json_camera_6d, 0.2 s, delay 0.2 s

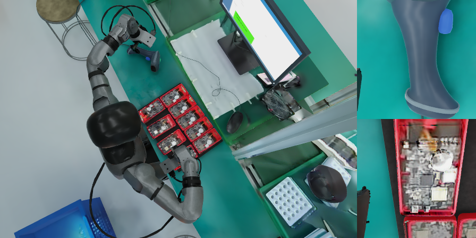R 13 166 1008, -1 23 97, -53 -83 19, 77. L -162 -339 1103, 22 21 95, -48 88 -8, 75. Camera 1114, 0 -22 -97
{"right": {"position": [0.013, 0.166, 1.008], "rotation": [-0.847, 0.517, -0.127, -0.532, -0.825, 0.189], "gripper": 0.077}, "left": {"position": [-0.162, -0.339, 1.103], "rotation": [0.852, 0.434, -0.291, -0.475, 0.876, -0.085], "gripper": 0.075}}

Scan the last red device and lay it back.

{"right": {"position": [0.012, 0.165, 1.007], "rotation": [-0.846, 0.517, -0.130, -0.533, -0.826, 0.185], "gripper": 0.077}, "left": {"position": [-0.163, -0.339, 1.102], "rotation": [0.854, 0.431, -0.291, -0.471, 0.878, -0.086], "gripper": 0.076}}
